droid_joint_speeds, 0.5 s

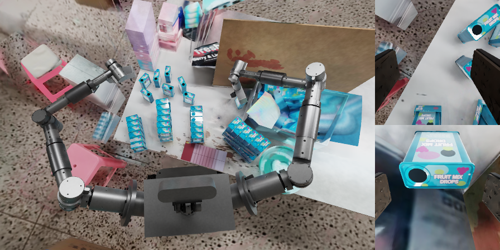R joints -8 57 -5 -78 83 75 -44, 529 -380 135, 8 -37 -93, 98 22 0, 78. L joints 19 60 -29 -77 -69 79 -66, 645 316 232, 26 6 -96, 19 -98 -1, 61. Camera -4 -3 1340, 29 -2 -96, -8 -100 0

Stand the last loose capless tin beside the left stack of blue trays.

[-0.02, 0.01, 0.00, 0.02, -0.01, -0.02, 0.00, 0.00, 0.00, 0.00, 0.00, 0.00, 0.00, 0.00, 0.00, 0.23]
